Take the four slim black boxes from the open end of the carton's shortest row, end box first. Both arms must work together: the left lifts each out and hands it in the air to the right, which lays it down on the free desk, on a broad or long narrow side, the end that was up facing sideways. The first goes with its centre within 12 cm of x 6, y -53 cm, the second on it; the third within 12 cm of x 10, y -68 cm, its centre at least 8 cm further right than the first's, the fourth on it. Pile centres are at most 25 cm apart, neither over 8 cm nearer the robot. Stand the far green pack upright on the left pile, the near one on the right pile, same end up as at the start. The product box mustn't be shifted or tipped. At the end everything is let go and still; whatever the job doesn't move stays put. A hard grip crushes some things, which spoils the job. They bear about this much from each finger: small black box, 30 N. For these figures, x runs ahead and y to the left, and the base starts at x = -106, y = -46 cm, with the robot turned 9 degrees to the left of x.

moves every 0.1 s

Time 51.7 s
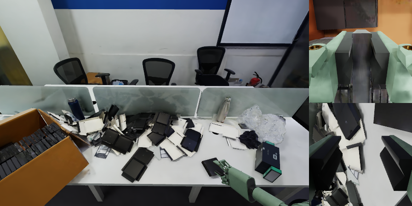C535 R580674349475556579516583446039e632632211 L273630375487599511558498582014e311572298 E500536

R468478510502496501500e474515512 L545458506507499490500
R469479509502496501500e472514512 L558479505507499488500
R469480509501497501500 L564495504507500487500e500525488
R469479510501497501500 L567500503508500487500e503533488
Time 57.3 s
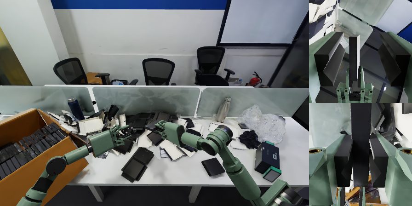C535 R506636382453548574525588459014e598642286 L461639381572518567481412544035e383646253 E500536

R549514488499505500500 L440488495492501516500e445491523
R550515488498505499500 L437487496492501517500
R550515488498505499500e529506467 L436486496491501517500
R550514488499505499500e528505463 L435484496492501516500
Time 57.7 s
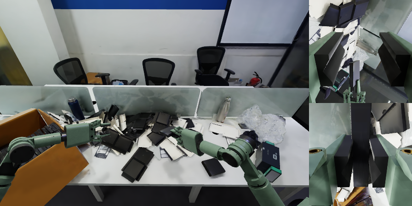C535 R527642377459550576522587455014e612645274 L434634379566543562502417556035e360639266 E500536

R549514487499505499500 L436485496492501516500
R550514487498505499500 L435485496491502517500
R550514487498505499500 L435486495491502516500
R551514488499505499500e530495461 L434487494491501516500
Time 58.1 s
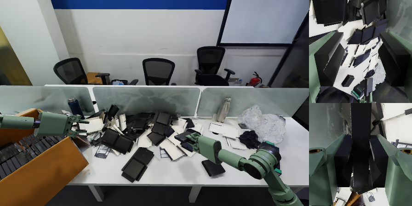C535 R548647372465552578520586452014e626644260 L407628377554565553523428566035e336623279 E500536

R550514488499505500500e528493458 L434491493491501516500
R550514487498505500500 L433493493492501515500
R549514487498504499500 L434496491492501514500
R550514487499505499500e528484461 L434498490491501515500
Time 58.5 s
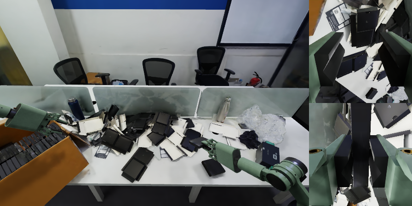C535 R569653367471553579517585449014e640639244 L379626373538582542539444573035e320605283 E500536

R550514487499505499500e523483459 L434501489492500514500e478467501
R548514486498505500500 L436503489492500513500e483473497
R551514487498505499500 L435506487492500513500
R549514487498504499500 L436508487492501513500
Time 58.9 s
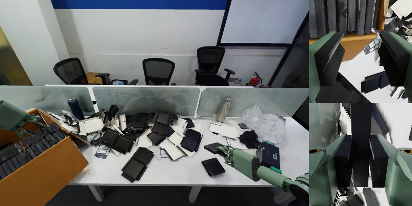C535 R590659361477555580513583447014e650630229 L351628369521592532549462578035e312593282 E500536

R550513487499505499500e519476466 L435510486492501513500
R549513487499505499500e513477467 L436510486493500513500
R548514487498505500500 L437511485492500513500
R549514487498505500500 L436511485492500513500
